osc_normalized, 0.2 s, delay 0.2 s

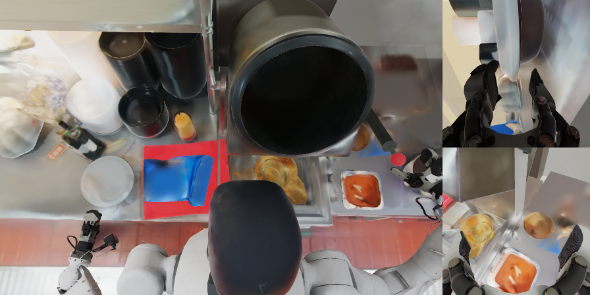R 354 -548 391, 83 47 -29, 49 -87 1, 121. L 184 558 71, 98 -12 -16, -16 2 -99, 39. Camera 74 49 1256, 33 0 -94, 2 -100 1

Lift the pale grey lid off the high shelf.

[0.000, 0.000, 0.000, 0.000, 0.000, 0.000, -1.00, 0.070, -0.012, -0.022, 0.000, 0.000, 0.000, 0.36]
